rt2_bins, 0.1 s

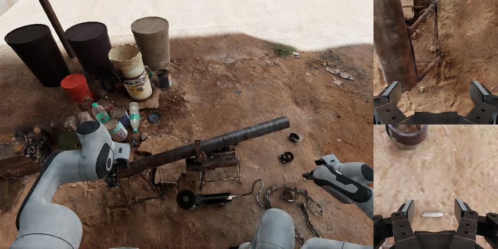R 356 -700 49, 43 10 -90, 22 -98 -1, 51. L 335 274 306, 0 2 -100, -100 0 0, 85. Camera -70 -4 1098, 63 -4 -77, -10 -100 -3

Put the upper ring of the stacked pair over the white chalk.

0 138 133 132 127 128 128 0 128 128 128 128 128 128 0
